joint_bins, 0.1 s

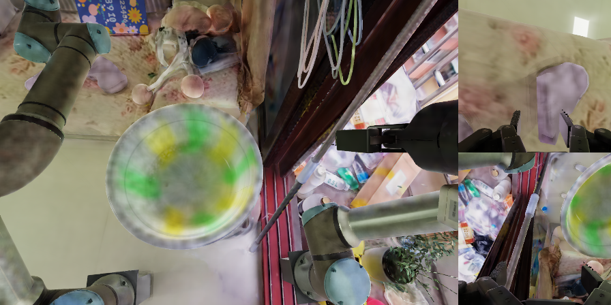R joints 2 -52 -78 -142 62 93, 257 -257 866, 46 -1 -89, 1 100 -1, 88. L joints 86 -47 56 -105 -64 2, 814 537 491, 12 44 -89, 4 89 45, 49. Camera 117 -9 1174, 39 -9 -92, -10 -99 5

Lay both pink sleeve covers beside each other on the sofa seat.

128 128 128 128 128 128 255 128 127 126 131 128 128 146
